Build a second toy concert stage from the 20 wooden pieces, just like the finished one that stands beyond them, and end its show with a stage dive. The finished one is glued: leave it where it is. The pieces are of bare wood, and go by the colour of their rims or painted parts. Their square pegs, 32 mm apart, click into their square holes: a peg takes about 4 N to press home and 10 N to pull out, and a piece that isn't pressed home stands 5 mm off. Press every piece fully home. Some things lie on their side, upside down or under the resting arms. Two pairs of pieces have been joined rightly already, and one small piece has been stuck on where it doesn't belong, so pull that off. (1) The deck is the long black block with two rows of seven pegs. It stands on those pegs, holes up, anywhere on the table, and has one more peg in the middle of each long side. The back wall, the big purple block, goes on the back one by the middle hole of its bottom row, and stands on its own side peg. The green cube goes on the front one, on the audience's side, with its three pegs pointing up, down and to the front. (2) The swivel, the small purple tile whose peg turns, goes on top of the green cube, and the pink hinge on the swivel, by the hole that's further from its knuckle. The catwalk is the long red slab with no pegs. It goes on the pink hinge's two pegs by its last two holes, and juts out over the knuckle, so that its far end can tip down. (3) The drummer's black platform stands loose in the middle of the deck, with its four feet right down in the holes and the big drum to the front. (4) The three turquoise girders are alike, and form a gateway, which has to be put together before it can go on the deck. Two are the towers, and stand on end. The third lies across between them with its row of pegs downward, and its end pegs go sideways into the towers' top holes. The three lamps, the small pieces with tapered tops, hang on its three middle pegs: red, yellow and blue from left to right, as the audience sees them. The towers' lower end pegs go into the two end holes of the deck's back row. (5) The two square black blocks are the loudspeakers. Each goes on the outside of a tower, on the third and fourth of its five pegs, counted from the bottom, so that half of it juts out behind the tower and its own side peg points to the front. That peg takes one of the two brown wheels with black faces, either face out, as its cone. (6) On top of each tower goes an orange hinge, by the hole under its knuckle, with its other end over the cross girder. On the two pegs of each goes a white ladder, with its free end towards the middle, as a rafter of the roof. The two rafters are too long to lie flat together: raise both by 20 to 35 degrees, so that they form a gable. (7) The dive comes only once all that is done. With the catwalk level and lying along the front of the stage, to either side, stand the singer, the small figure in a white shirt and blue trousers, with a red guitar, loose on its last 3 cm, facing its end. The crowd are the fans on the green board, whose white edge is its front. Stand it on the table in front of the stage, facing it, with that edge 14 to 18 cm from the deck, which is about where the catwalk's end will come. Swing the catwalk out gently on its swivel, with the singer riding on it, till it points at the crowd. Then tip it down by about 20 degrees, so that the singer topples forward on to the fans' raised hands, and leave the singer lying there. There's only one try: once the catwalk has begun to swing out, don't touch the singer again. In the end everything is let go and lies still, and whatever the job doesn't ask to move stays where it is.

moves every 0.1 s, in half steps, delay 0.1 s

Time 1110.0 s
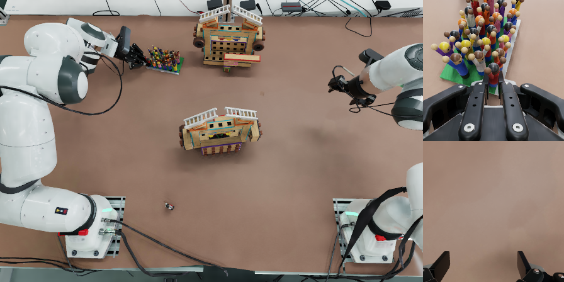C571 R613713369495596526586518451088e711634280 L420756437572569504505500400014e386638339

hold
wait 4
L500484492
L502468484
L510464454500496502490
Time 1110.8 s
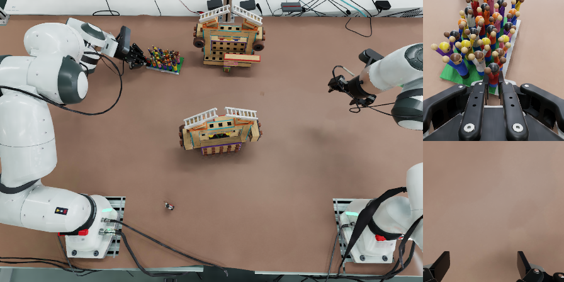C571 R613713369495596526586518451088e711634280 L420755437572569504506499400014e386637338

L517464422500494502490
L529472394500488504490
L541478380502484502490
L557482378506482502490
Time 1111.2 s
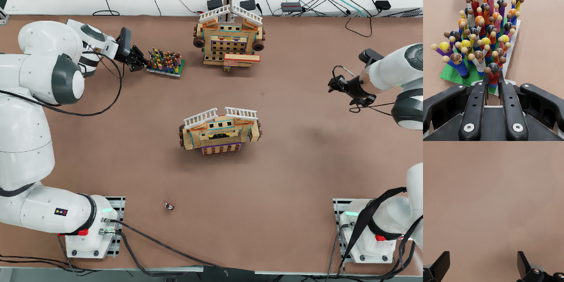C571 R613713369495596526586518451088e711634280 L422752429571570505509497400014e388630334

L567484379506482502490
L573486387506482502490
L577488395508482502490
L581488407508482502490
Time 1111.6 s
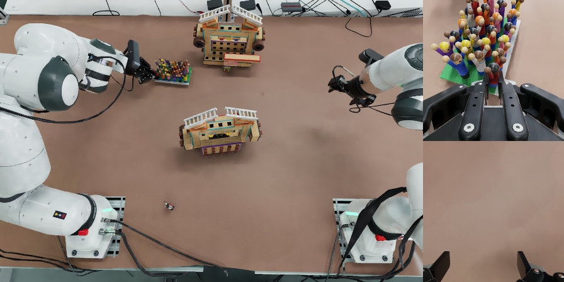C571 R613713369495596526586518451088e711634280 L434751415570570511519497402014e393619326

L585490415508482504490
L589492425506484504490
L591492433506484504490
L594492445506484502490
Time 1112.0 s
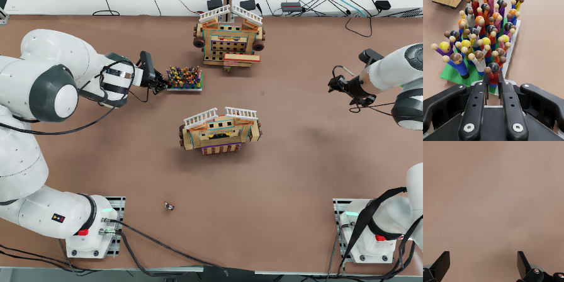C571 R613713369495596526586518451088e711634280 L449751404569570519529497404014e398613319

L594494453508484502490
L592494461508486504490
L590496465506488504490
L582494473506490504490
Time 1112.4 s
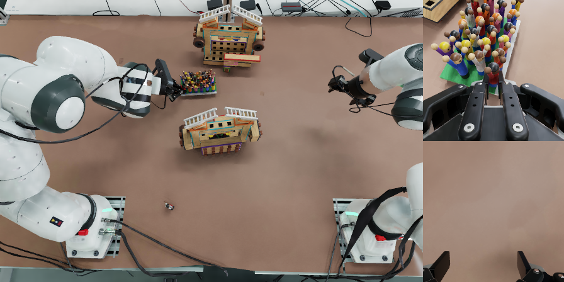C571 R613713369495596526586518451088e711634280 L467751396567569526539497408014e404612315

L574494483506492504490
L556502494508496504490
L542512500508498504490
L522518506506500504490
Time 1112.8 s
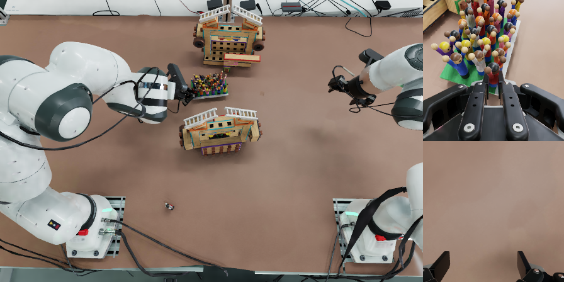C571 R613713369495596526586518451088e711634280 L477749393567569528542497409014e408612313

L508520508506500506490
L500516510506500506490
L498512508506500506490
L498510508506500506490
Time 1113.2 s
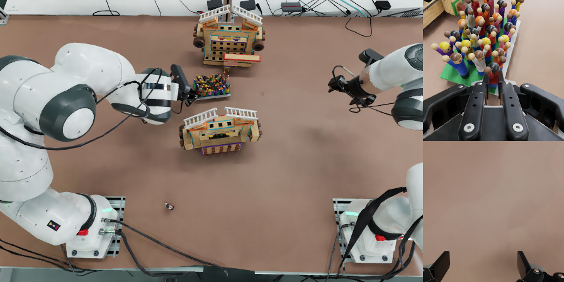C571 R613713369495596526586518451088e711634280 L479750393567569528542497409014e409613314

L498508506506500506490
L500508504
L502506502
L502504502
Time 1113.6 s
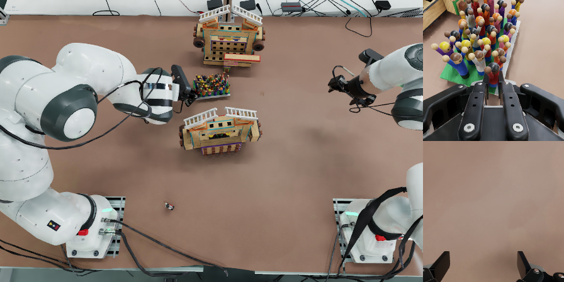C571 R613713369495596526586518451088e711634280 L479751393565570530542500409014e410614314

hold
hold
hold
hold
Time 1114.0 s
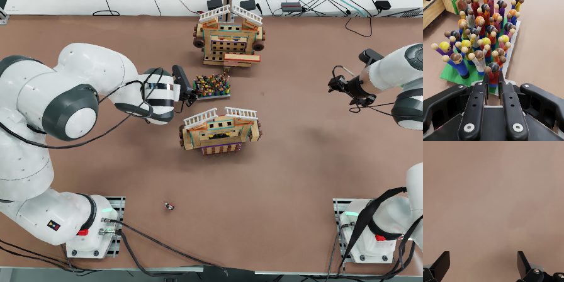C571 R613713369495596526586518451088e711634280 L479752394565570530542501409014e410614314

hold
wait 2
L500502498
L500506498
L500512498
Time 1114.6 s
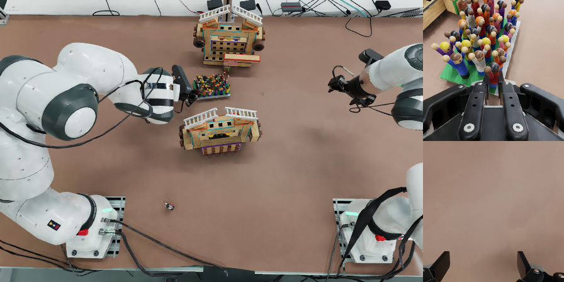C571 R613713369495596526586518451088e711634280 L479752394565570530542501409014e410615315

L500516498
L500518500
L500518500
L502516502
